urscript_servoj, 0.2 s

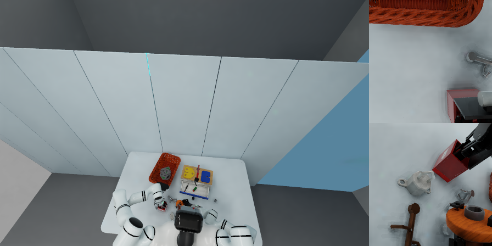R joints 8 110 -147 -92 -166 -30 -229, 249 22 56, 36 57 -74, 84 14 52, 30. L joints -36 -91 141 101 -48 -80 -54, 224 185 63, 0 1 -100, -23 -97 -1, 17. Camera -67 14 1340, 68 2 -73, 5 -100 2
servoj([0.1361, 1.9187, -2.5645, -1.6064, -2.8939, -0.5301, -3.9979]) # right
rq_move(132) # right
servoj([-0.6204, -1.5922, 2.4534, 1.7667, -0.8458, -1.3904, -0.9463]) # left
rq_move(187) # left

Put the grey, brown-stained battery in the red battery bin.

rq_move(253) # right
servoj([-0.6030, -1.6032, 2.4666, 1.7532, -0.8267, -1.3665, -0.9388]) # left
rq_move(125) # left
